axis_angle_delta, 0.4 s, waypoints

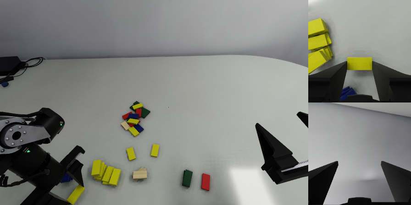R 236 -238 230, 98 21 -3, -21 97 -12, 88. L 161 226 37, -13 -23 -96, -90 44 1, 41. Camera 56 5 474, 70 3 -71, 1 -100 -3

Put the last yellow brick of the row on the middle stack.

left position: 3.5 -4.0 2.8; rotation: 0.00 -0.11 0.99 8.9; gripper: 3.0
